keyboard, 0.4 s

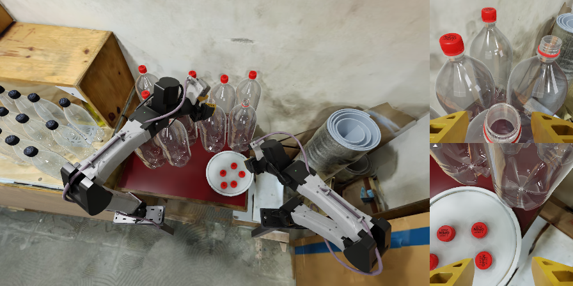R 166 764 352, -34 75 56, 86 0 51, 43. L -15 568 486, 78 35 52, 56 -1 -83, 49. Camera 913, 1 87 49, 100 -1 0

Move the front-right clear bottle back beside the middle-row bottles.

L> d1 r25 s1 k1 j2
